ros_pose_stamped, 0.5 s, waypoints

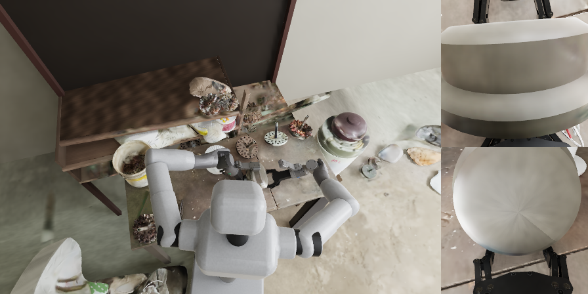R 403 -170 25, -13 88 -45, 99 14 -2, 72. L 386 -47 39, 6 -43 -90, -99 -15 0, 15. Camera -192 46 1324, 52 3 -85, 7 -100 1
right_pose: {position: {x: 0.4027, y: -0.1702, z: 0.0255}, orientation: {x: -0.565, y: -0.638, z: -0.337, w: 0.401}}
right_gripper: {position: 0.0719}
left_pose: {position: {x: 0.3862, y: -0.0473, z: 0.0392}, orientation: {x: 0.739, y: -0.636, z: 0.167, w: 0.147}}
left_gripper: {position: 0.0154}

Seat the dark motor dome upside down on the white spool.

right_pose: {position: {x: 0.4063, y: -0.1603, z: 0.0725}, orientation: {x: -0.548, y: -0.632, z: -0.356, w: 0.416}}
left_pose: {position: {x: 0.3891, y: -0.0533, z: 0.0653}, orientation: {x: 0.718, y: -0.618, z: 0.242, w: 0.208}}
left_gripper: {position: 0.0000}
